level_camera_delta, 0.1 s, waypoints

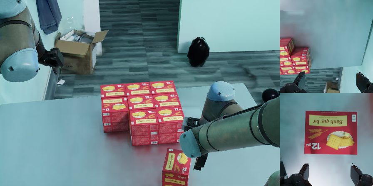R 203 986 863, -13 99 3, 22 0 98, 74. L -285 615 869, -2 89 45, -100 0 -5, 87. Camera 1137, 0 62 78, 100 0 0

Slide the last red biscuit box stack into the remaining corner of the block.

R499501500500501500500 L500500500500500500501
